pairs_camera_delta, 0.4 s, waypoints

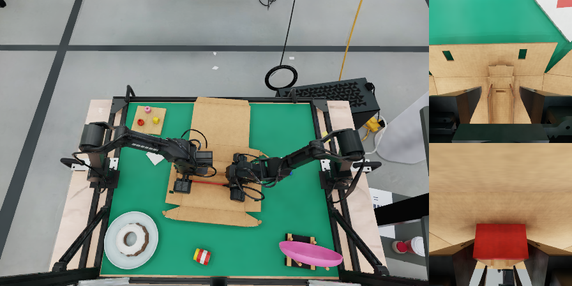R 46 150 1025, -70 22 68, -10 91 -40, 45. L -111 124 1009, -1 40 92, 11 -91 40, 60. Camera 1012, -1 -40 -91

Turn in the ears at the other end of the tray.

R: position x=+0 y=+0 z=+0 rotation rx=+0.0 ry=+0.1 rz=+0.0 grip=-5 | L: position x=+2 y=+2 z=+5 rotation rx=+0.0 ry=+0.6 rz=-0.2 grip=+1
